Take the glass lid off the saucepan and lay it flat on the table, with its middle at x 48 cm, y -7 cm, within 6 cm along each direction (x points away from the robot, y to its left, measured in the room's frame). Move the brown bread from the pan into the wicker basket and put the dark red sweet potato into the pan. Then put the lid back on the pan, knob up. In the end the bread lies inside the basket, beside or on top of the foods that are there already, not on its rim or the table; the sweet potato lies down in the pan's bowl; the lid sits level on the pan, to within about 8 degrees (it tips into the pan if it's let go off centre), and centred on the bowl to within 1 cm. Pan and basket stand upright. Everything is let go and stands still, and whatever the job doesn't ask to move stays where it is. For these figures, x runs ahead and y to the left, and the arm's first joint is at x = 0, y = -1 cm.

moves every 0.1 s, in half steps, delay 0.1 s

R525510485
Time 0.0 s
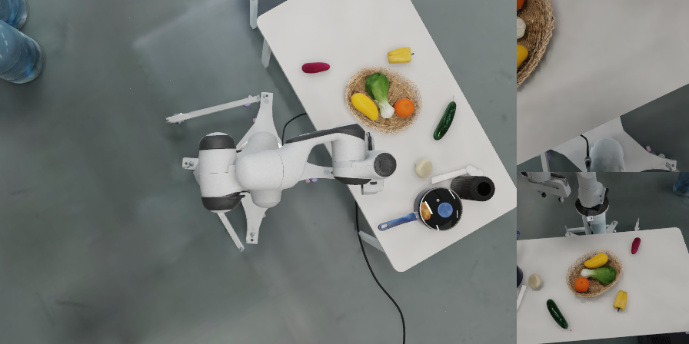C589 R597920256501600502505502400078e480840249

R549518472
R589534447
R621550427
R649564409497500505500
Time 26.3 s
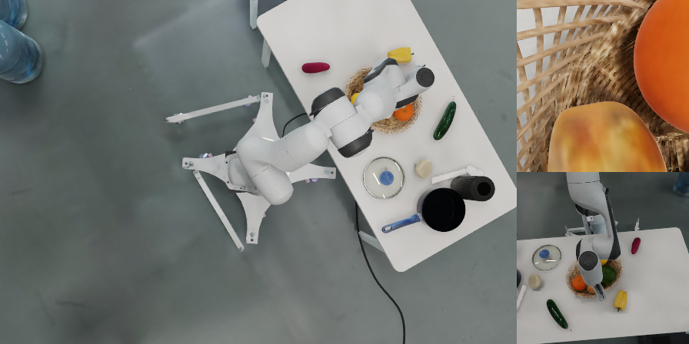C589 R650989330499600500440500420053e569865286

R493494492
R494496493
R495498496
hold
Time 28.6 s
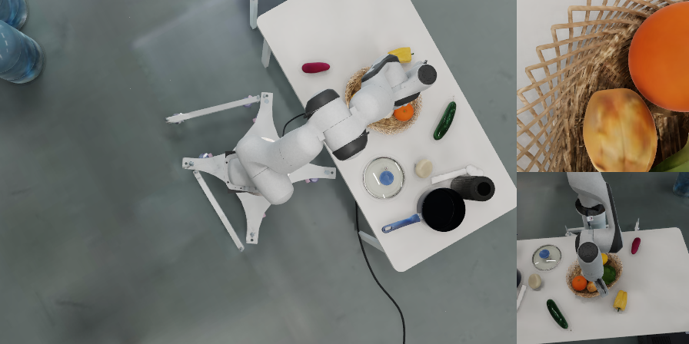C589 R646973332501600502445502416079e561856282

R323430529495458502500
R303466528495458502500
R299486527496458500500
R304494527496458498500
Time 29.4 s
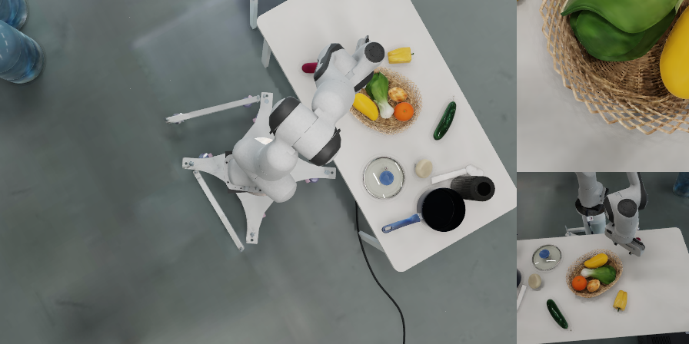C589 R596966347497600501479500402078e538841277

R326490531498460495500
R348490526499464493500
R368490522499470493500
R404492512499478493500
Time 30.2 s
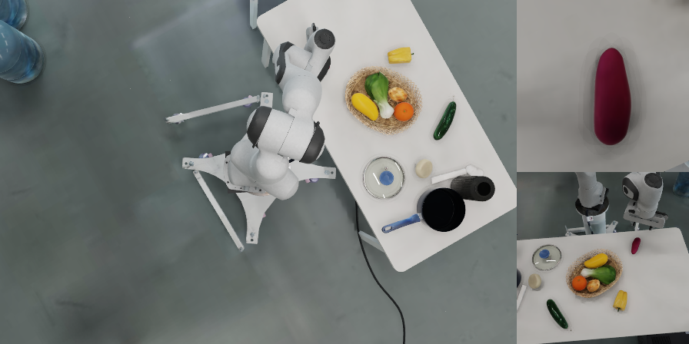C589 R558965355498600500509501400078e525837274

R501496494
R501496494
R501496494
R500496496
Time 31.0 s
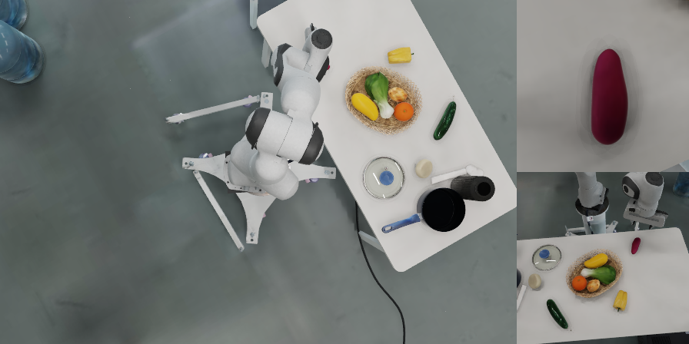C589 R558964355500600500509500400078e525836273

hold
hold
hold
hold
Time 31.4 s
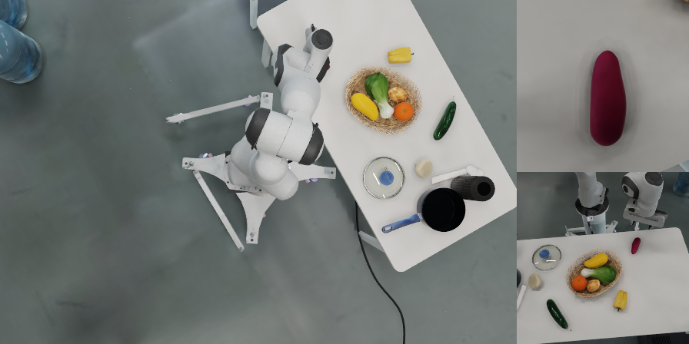C589 R558964354500600500509500400078e525836274

hold
R510530502
R522556501
R537598502500502500500
R548630505
R548640507
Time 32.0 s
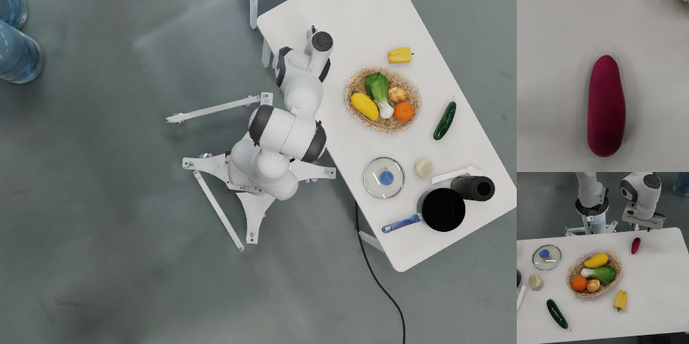C589 R562971353502600500509500400078e529839278

R541636511
R532620517
R526608521
R518590522
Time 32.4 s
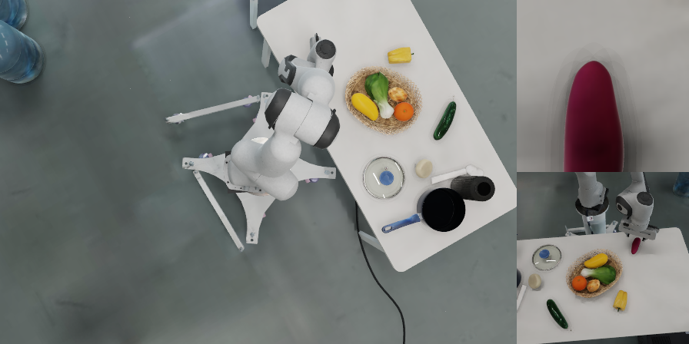C589 R566988352500600500508500400078e539846288

R512578521
R510556520500502500495
R508538519498502499495
R510524516498502499493
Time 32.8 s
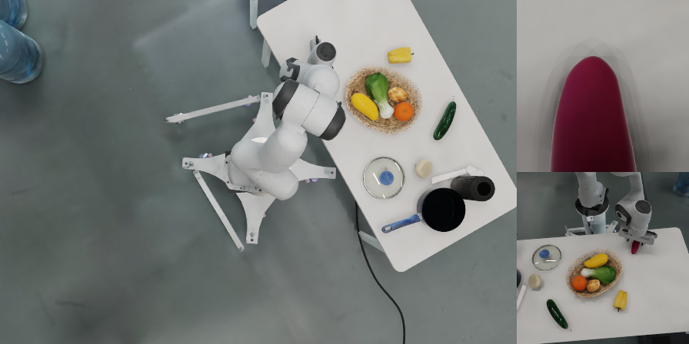C589 R566995353499600500508500400068e543851293

R511516514499502497493
R509514513499500497493
R510514511499500497493
R508514511498500499495
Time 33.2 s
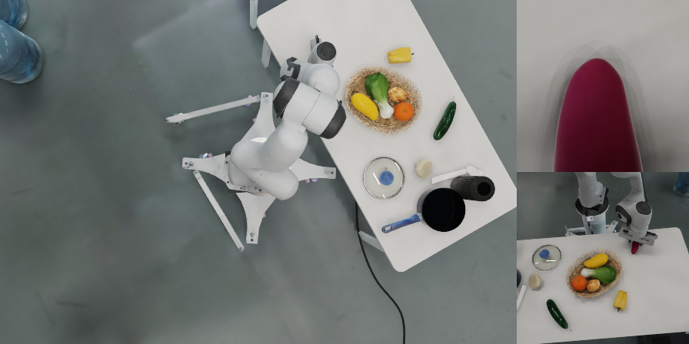C589 R567996354500600500507500400059e544852295

R506514507498500499495
R503510504500500500493
R502504501500500500493
R500500500500500500493
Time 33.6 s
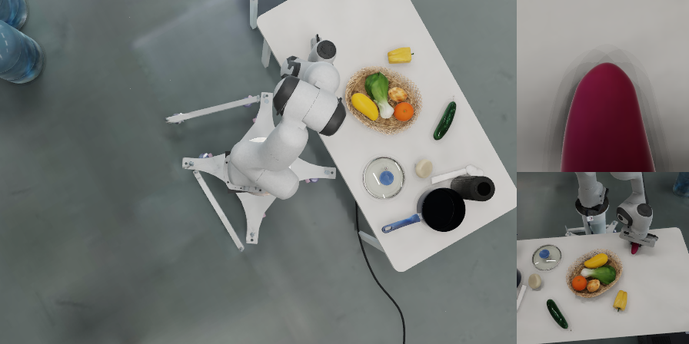C589 R567998355500600500507500400043e544853296

R500500500500500500493
R499500497500500500493
R499498497500500500493
R499498497500500500493
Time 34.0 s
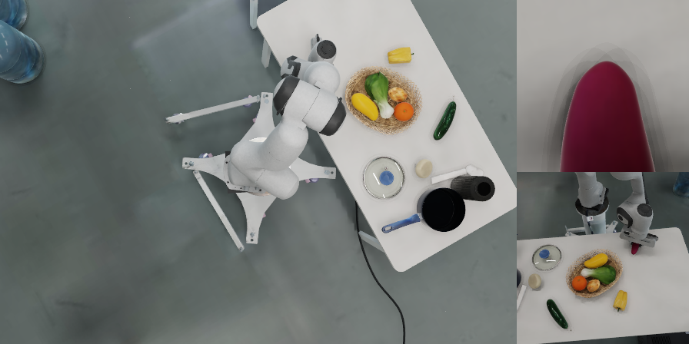C589 R567998355500600500507500400040e544853296

R499498497500500500495
R503474495500500500506
R506448492
R515402483
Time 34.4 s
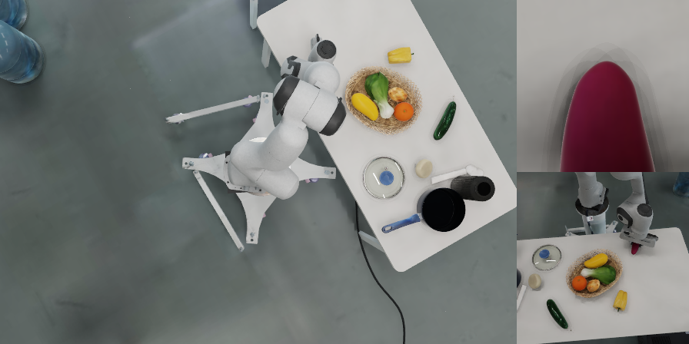C589 R568997355500600500507500400040e543852295

R521360470
R544338435
R560332400
R583368362
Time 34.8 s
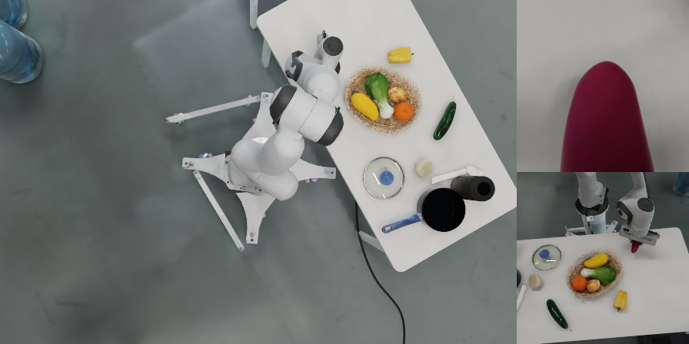C589 R575980353501600500506500400040e540845285

R594406339
R599444328498494504500
R602470327498494504500
R601480333500494504500
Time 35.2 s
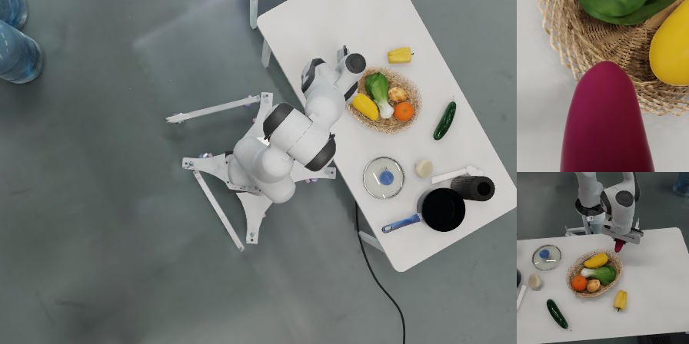C589 R591970334502600500506500400040e535838272

R600482339500494504500
R600482344502494505500
R601480347502494505500
R605480353502494505500
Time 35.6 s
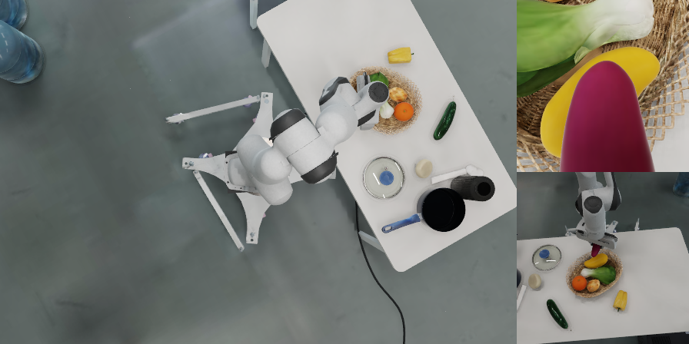C589 R609970310502600499507499400040e538838266

R610480357502494505500
R614484362502494505500
R618490363504494506500
R621496365504494506500
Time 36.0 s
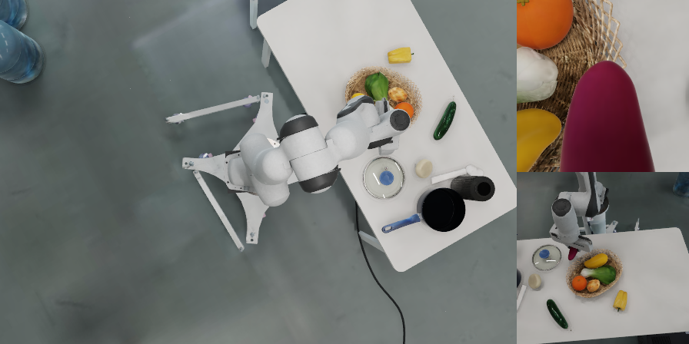C589 R628966284503600498508498400040e543839260

R623498366504494506500
R626500365504494506500
R627500368506494507500
R630500369506494507500
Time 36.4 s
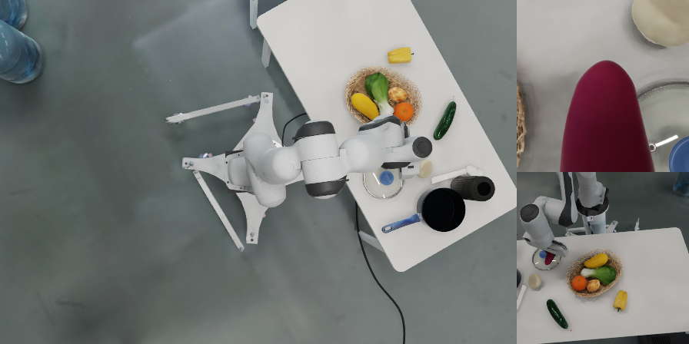C589 R646965262503600497508497400040e553843257

R633500368506494507500
R635500369506494507500
R635500369508494506500
R638500368508494506500
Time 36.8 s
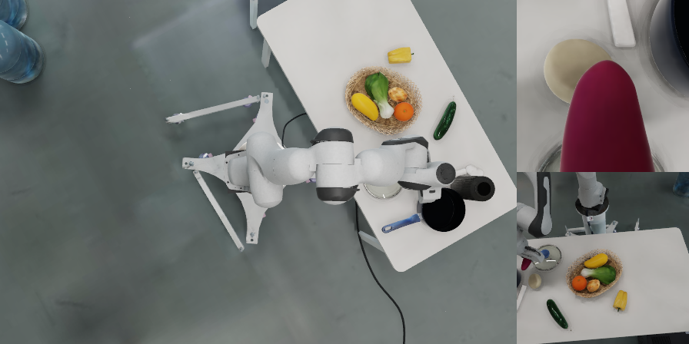C589 R664965240502600496509496400040e564850252

R640500367509494504500
R634512375509494504500
R630522384510494502500
R600558419510494502500
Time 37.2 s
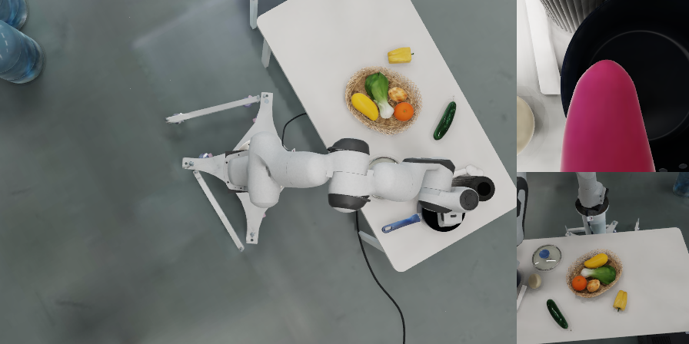C589 R681965219501600496509496401040e576862246

R578586448510494502500
R551598480510494502500
R535596497513494502500
R526582506512494499500
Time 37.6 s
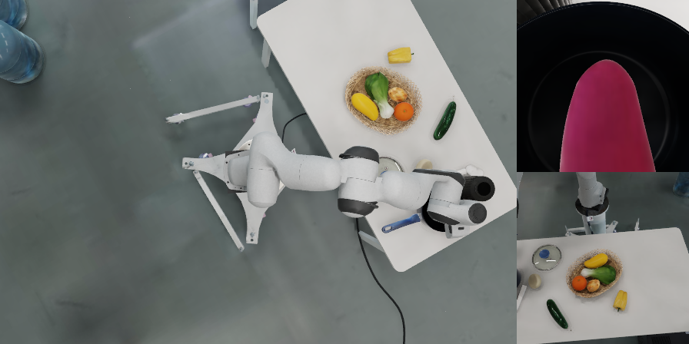C589 R688979211498600495510495401040e585875242

R522568504512496497500
R519548502511496496500
R517534501511496496500
R516522503512496494500
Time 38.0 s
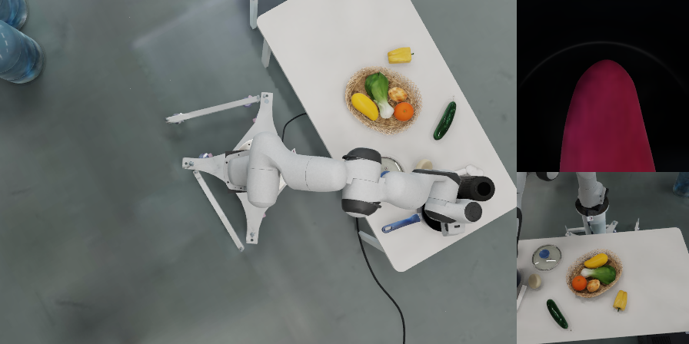C589 R689989212498600495511495401040e588882241

R516516503512496494500
R514506504512498494500
R514500504511498496500
R512500503511498496500
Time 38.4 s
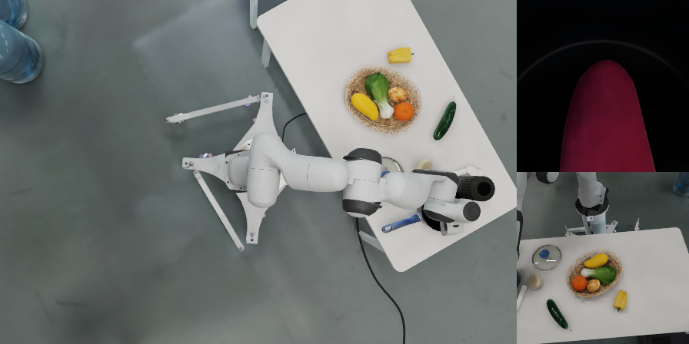C589 R690991212498600495511495401040e589884241

R512500503511498496500
R510500502511498496500
R510500502511498496500
R508498502510498498500
R506496501507498499500
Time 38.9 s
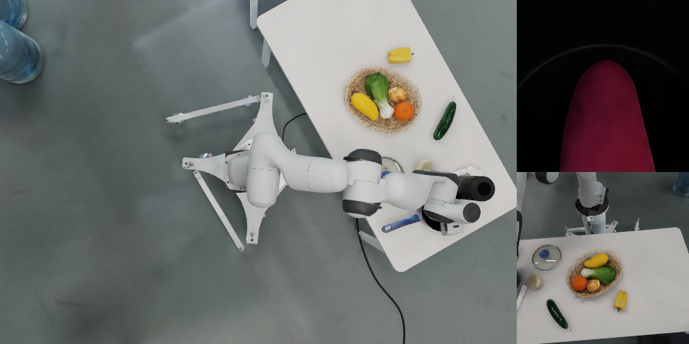C589 R691992212499600498511498401040e589885240

R504494502
R501494503
R498496504
R496498505
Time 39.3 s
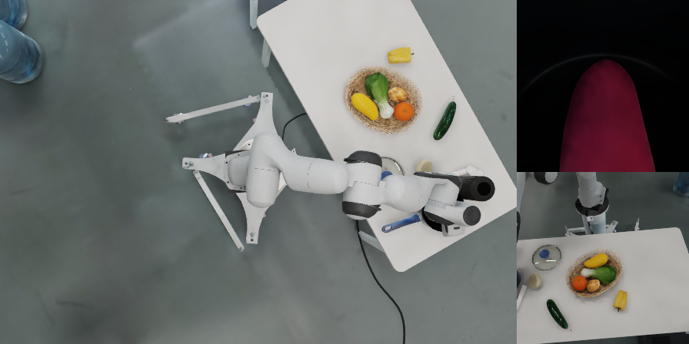C589 R692991212501600500512500401040e589885239

R495498502
R496498500
hold
hold
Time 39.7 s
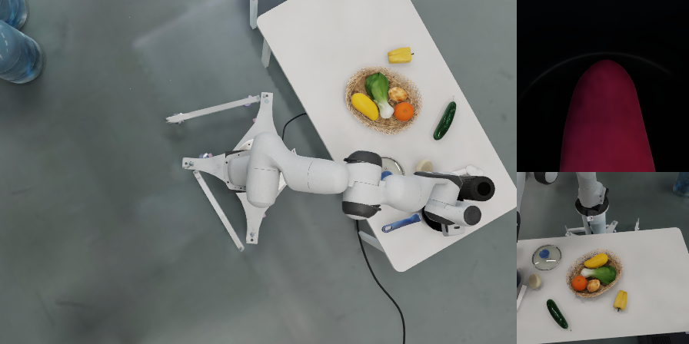C589 R691991212500600500512500401040e589885239

hold
R498498499498500499517
R498498499498500499517
R498498499498500499513
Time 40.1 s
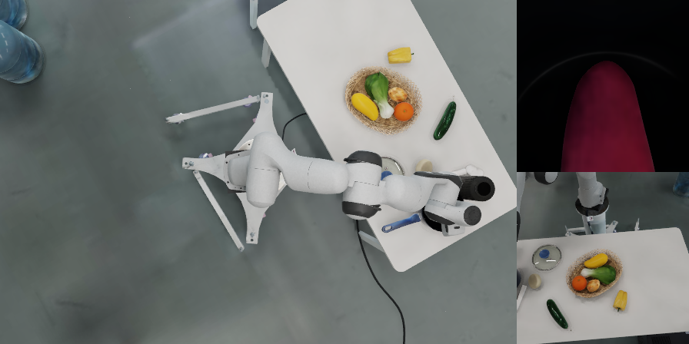C589 R691991212500600500512500401058e589885239

hold
hold
hold
hold
